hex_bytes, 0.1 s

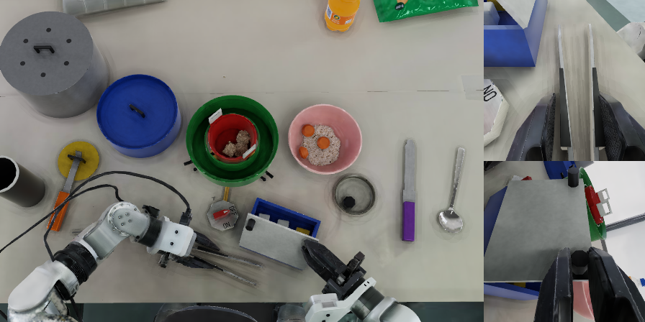R 107 810 102, -68 21 70, 17 -88 44, 12. L -57 912 98, 83 46 -31, -35 0 -94, 28. Camera 923, 0 96 29, 100 0 0

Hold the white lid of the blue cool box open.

8287ED7EA7C17FD77AFFF800800800800800800AD9
